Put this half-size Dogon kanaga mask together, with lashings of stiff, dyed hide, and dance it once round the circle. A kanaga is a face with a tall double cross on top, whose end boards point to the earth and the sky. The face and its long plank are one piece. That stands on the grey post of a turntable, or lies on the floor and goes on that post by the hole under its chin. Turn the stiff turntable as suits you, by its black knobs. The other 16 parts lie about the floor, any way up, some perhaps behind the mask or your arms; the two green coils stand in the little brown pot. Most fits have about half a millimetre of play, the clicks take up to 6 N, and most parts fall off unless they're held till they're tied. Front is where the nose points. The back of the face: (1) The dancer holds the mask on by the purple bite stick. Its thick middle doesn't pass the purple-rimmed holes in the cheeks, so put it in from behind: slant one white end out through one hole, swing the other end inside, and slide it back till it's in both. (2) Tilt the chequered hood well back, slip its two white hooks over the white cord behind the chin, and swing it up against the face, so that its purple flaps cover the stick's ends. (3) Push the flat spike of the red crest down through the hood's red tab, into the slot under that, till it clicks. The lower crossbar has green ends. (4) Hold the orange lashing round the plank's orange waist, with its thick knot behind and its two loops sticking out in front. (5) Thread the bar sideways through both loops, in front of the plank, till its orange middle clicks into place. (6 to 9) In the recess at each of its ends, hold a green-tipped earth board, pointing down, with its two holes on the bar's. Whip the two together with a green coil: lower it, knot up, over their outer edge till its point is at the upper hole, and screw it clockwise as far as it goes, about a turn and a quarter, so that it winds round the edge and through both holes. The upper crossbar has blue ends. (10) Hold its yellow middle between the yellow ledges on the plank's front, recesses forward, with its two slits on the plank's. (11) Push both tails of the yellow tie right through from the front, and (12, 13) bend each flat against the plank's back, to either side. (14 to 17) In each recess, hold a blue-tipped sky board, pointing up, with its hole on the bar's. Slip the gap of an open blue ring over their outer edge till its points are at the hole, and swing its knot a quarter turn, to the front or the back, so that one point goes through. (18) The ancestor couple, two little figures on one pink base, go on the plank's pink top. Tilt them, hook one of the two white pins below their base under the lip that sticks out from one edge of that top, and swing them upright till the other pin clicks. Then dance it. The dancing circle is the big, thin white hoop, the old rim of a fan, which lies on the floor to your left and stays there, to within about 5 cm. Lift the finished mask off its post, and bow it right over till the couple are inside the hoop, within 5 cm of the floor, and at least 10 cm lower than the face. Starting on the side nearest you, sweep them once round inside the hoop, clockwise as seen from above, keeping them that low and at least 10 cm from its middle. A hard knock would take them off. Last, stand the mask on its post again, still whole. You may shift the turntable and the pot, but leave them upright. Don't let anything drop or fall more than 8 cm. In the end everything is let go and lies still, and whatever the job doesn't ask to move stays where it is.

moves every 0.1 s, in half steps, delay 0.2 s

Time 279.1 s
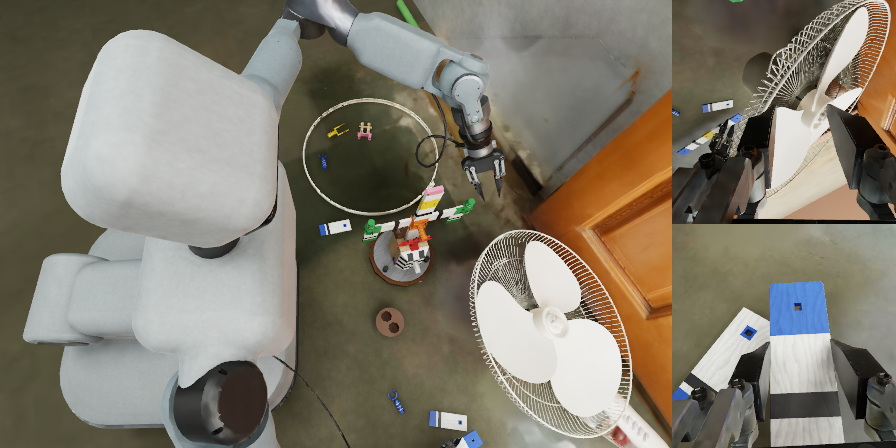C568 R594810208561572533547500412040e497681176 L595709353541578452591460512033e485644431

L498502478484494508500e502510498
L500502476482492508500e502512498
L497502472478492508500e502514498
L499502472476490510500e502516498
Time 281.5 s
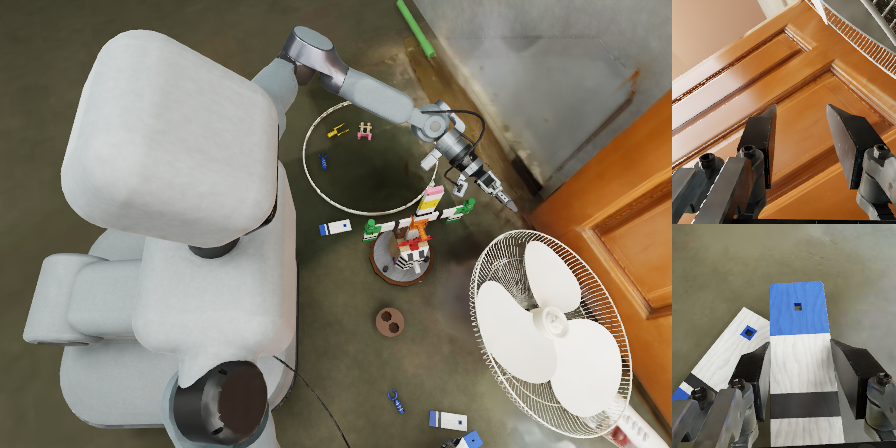C568 R594810208561572533547500412040e497681176 L612717350569517430521588542033e478674425

L496586590459462537500e464530491
L484594592459462537500e462528491
L476600596459462537500e460526491
L466604599459462537500e458524491
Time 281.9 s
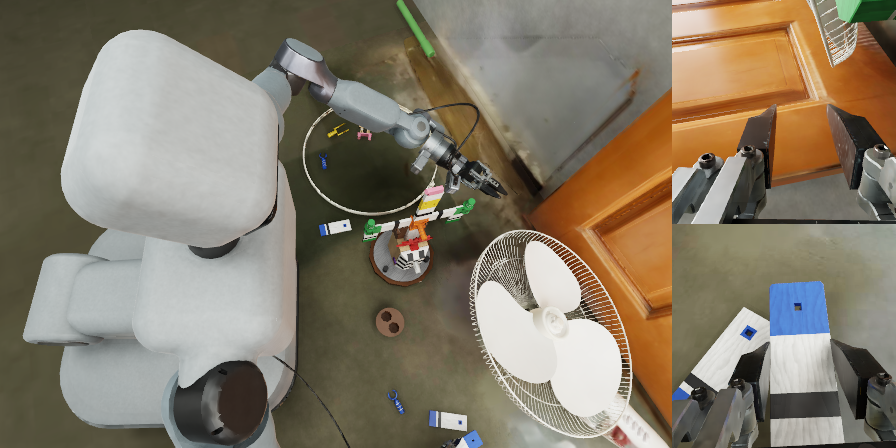C568 R594810208561572533547500412040e497681176 L612733367582517446487598513033e471680424

L454606599461462535500e456522491
L444608599461460533500e454520491
L434608597461460533500e452518489
L424606595461462531500e452516489
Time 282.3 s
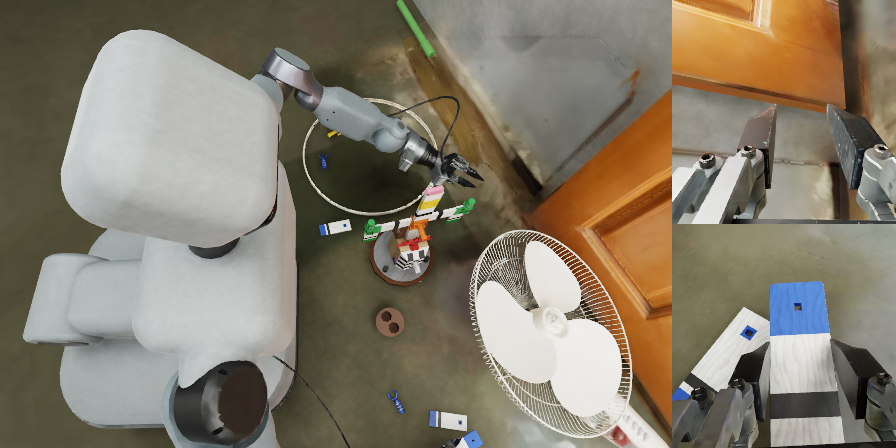C568 R594810208561572533547500412040e497681176 L605753388590525464464590475033e462685422

L416602598461460529500e452512491
L408600596462460527500e452508491
L402594592464462525500e450506491
L396586590466460523500e450504491
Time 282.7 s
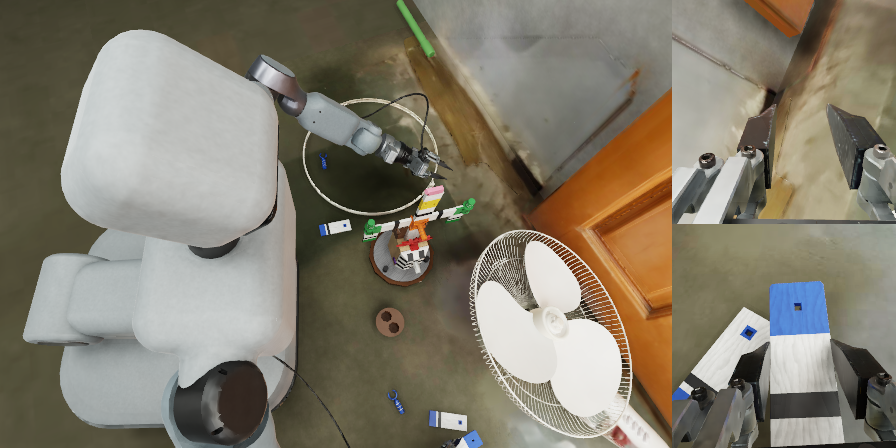C568 R594810208561572533547500412040e497681176 L590774407591537481460568439033e453688420

L392578590468460521500e450500491
L388574584468462519500e452498491
L386566584470462517500e454496491
L383558582474462514500e454494491
